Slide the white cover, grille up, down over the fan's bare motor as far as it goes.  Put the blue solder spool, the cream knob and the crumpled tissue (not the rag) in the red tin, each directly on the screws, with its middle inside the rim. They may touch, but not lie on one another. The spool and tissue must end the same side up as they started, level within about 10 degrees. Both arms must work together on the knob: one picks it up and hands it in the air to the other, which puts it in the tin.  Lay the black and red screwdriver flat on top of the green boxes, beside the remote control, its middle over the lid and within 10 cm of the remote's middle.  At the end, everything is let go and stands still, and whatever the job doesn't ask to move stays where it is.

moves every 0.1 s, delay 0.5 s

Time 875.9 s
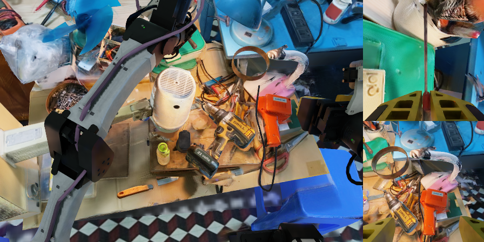C567 R571602310493557582600500508059 L508639383524565572563433540007

L498497506503497500494
L498497505503498501494
L498498505503498501494
L498498505502498501494
L498498505502498501494
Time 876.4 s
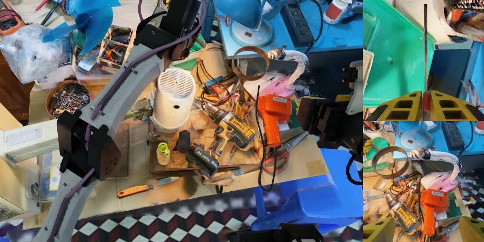C567 R571602310493557582600500508059 L512643384524564573547426549007

L498498505502498501494
L497500503
L497501503
L497502503
L497502503
L498502502
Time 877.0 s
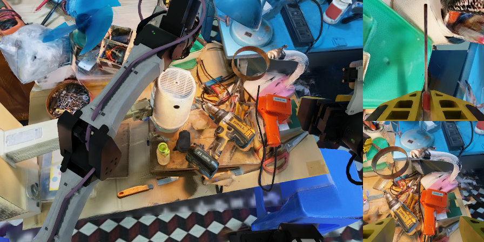C567 R571602310493557582600500508059 L512642385524563574546425549007

L498502502
L497502503
L497502503
L497501503
L497502503
L497501503
L498501503
L498502502
L498501503
L497502503
L496507509503503506494
L496514515504507509494
L496518518505510511494
L495521518505512511494
L493518513504509509494
L494511509504506506494
L497506506503504504494
L497502503503502503494
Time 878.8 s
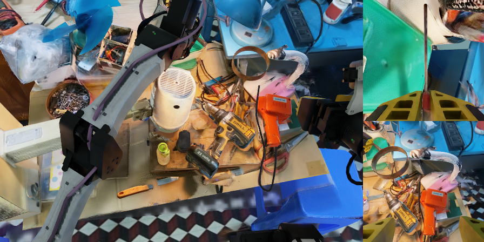C567 R571602310493557582600500508059 L512644386525563574550426546007

L497502502501501504514
L498502502500501504513
L497502502499501504510
L497503502500501504500
L495499495499500504500
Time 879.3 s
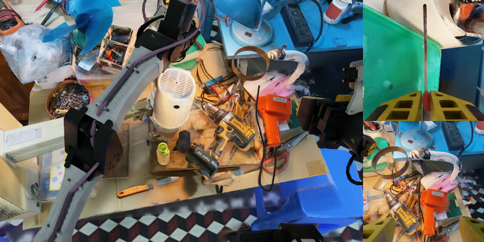C567 R571602310493557582600500508059 L512650389527562573558428540007

L493492491498500504500
L492477486500500503500
L491462483
L485453479501503506500
L480444480503505508500
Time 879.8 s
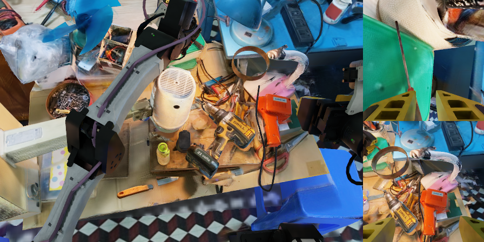C567 R571602310493557582600500508059 L512648390528561574558428538019

L469458476501513517505
L459473472499520524505
L448489468497527529508
L442499466495531532505
L447501463496534529507
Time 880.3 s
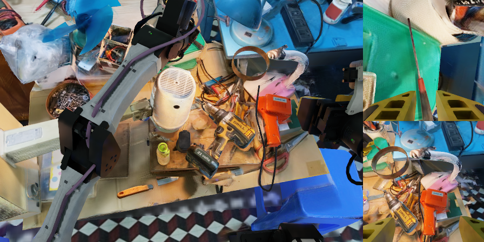C567 R571602310493557582600500508059 L510645386526565571561432540019

L456497460496536526505
L462497455497538523508
L464495453498540521505
L461503448498544519509
L460509447498547517507
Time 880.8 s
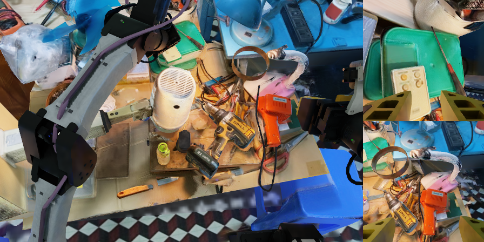C567 R571602310493557582600500508059 L494641376523576561585454525028

L464528453500548512511
L471543461503549507507
L493548470507547495509
L513544479512544485506
L527523484516540478507
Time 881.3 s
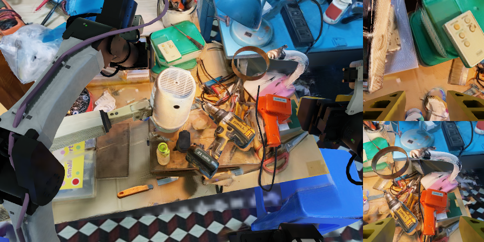C567 R571602310493557582600500508059 L478646359525587543597479487040

L532507486518536476500
L525493494516526481500
L516487500512516487500
L509485503509509492500
L505487502506506495500
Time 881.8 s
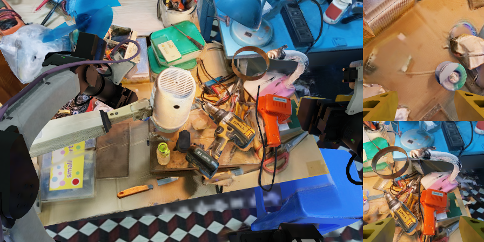C567 R571602310493557582600500508059 L469669341540589522579478443054

L502490500503504496500
L501491499502503497500
L501491499502502497500
L500491499502502497500
L500491499502502497500
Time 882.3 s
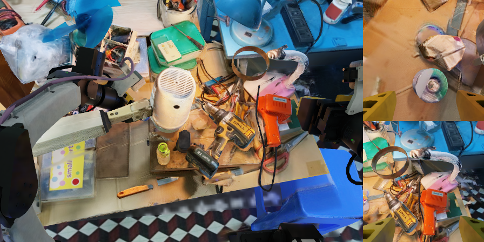C567 R571602310493557582600500508059 L476671339559578520559475423057

L500492499502502497500
L500492499502502497500
L500492499501502497500
L500492498501502497500
L500492498501502497500
L500492498501502498500
L500492498501502498500
L500492498501502498500
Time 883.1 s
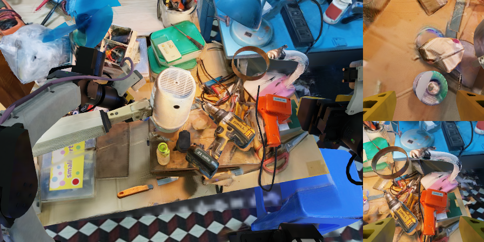C567 R571602310493557582600500508059 L476671339560578520558476422057

L500492498501502498500
L500492498501502498500
L500492498501502498500
L500493499
L500493499
L501493500
L500493500
L500494500
L501502498503504506500
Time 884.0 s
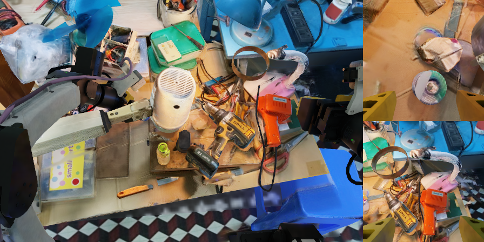C567 R571602310493557582600500508059 L476670339561577519557475421057

L502510496505508512500
L503518495506510516500
L503525495506511518500
L505527496504508514500
L504529498501504511500
L503531500500501508500
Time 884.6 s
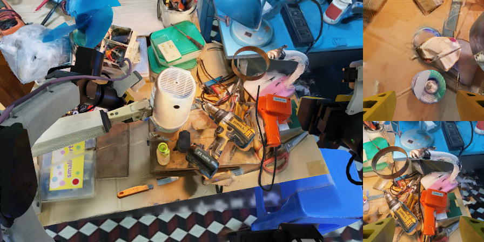C567 R571602310493557582600500508059 L476671338560577519555476420057

L505533500499500506500
L504527499498499505500
L502520499498499504500
L500515499499499503495
L500514499499499503495
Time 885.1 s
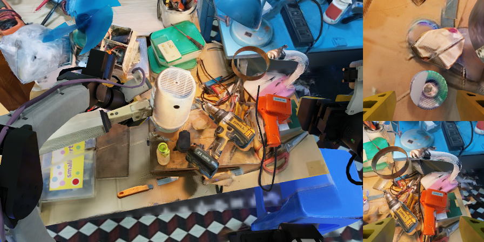C567 R571602310493557582600500508059 L478674338552583519549489413057

L500514499498499503492
L500514498498499503492
L500514498498499503492
L499514498498499503492
L499514498498499503492
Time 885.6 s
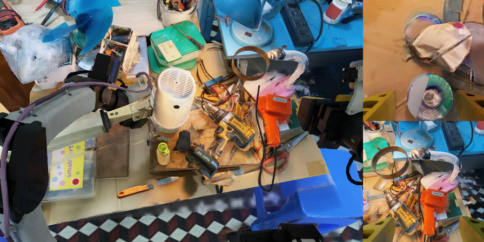C567 R571602310493557582600500508059 L479678338551584519548490413055

L499514498498499503492
L500514498498499503495
L500514498498499503495
L496506498498499503506
L493497497498499503500
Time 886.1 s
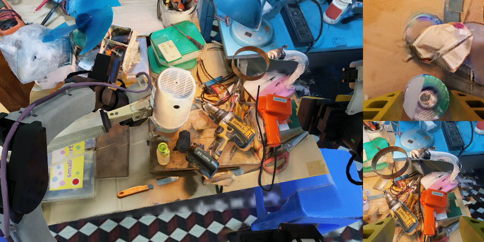C567 R571602310493557582600500508059 L479678338551584519548491413042

L491487498496497499500
L490477497495495495500
L486468507494486492500
L485459518496478490500
L483449528501471494500
L481442533505466499500
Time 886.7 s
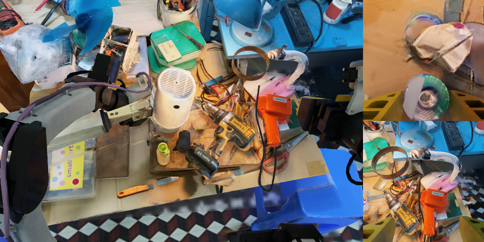C567 R571602310493557582600500508059 L479678338551584519548490413042

L475431529507463501500
L468423526509461501500
L453434517506455501500
L440449511503450501500
L425477505499445502500
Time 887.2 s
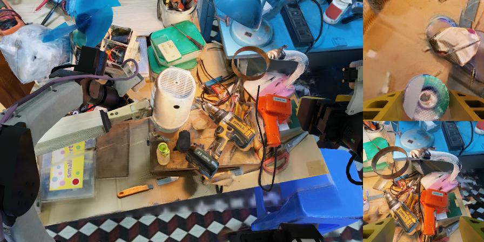C567 R571602310493557582600500508059 L473671341550583523564482426042

L417499501496443504500
L413515495495444505500
L413519493497445507500
L416515491502447508500
L419509491506449510500
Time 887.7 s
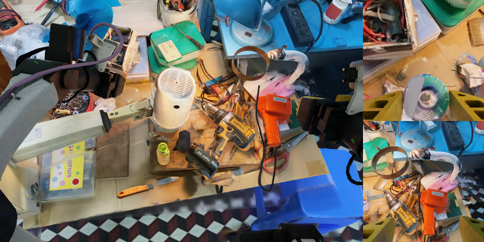C567 R571602310493557582600500508059 L459649348532581550592487463042

L439508496507461508500
L458507502507473506500
L476501507507484504500
L485499507506490504500
L489500506504493504500
